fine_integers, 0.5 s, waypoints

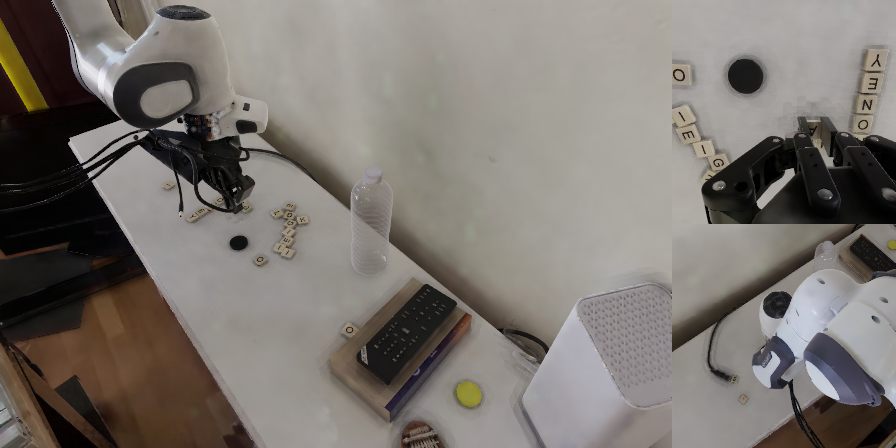R 478 -21 32, 1 1 -100, -4 100 1, 17. Camera 177 -588 575, 51 50 -70, 69 -73 -3
47780,-2116,3187,-601,31274,111,1748

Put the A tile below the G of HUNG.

47753,-2037,2778,-222,31476,126,0
